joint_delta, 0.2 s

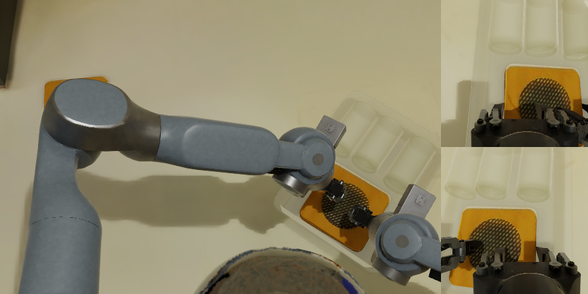R joints -12 21 -58 125 124 9 61, 364 -244 26, 40 -2 -92, -42 -89 -17, 52. L joints -21 -82 80 -88 -141 23 -47, 419 -161 30, 14 -28 -95, -50 -85 17, 53. Camera 21 34 1128, 40 3 -91, 6 -100 0

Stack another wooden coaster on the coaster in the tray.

R496494498501494499480499 L509504492502511514512498
